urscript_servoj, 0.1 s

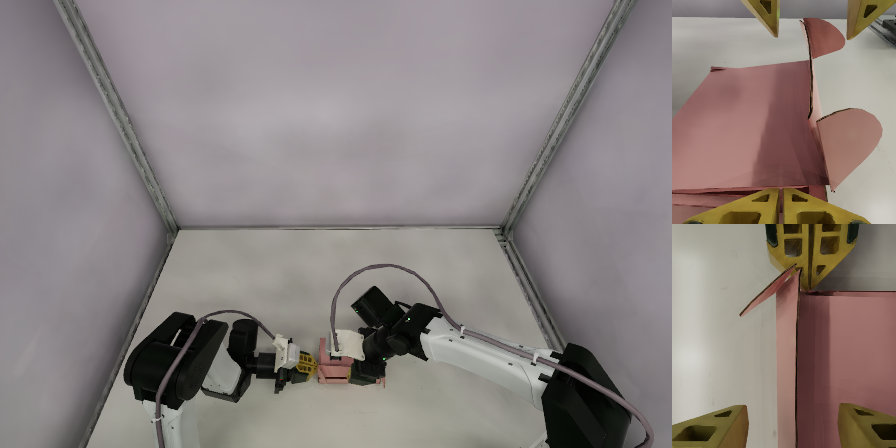R joints 45 95 67 -38 -17 -41, 233 -1 106, 4 48 -88, 100 -3 4, 38. L joints -13 113 25 52 73 34, 248 83 51, 1 -98 -18, -100 -2 2, 0. Camera -73 42 861, 70 -2 -71, -1 -100 1
servoj([0.7875, 1.6645, 1.1607, -0.6689, -0.2988, -0.7157]) # right
rq_move(152) # right
servoj([-0.2303, 1.9743, 0.4362, 0.9053, 1.2685, 0.5968]) # left
rq_move(255) # left

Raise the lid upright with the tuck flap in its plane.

servoj([0.7825, 1.7067, 1.1230, -0.6464, -0.3180, -0.7231]) # right
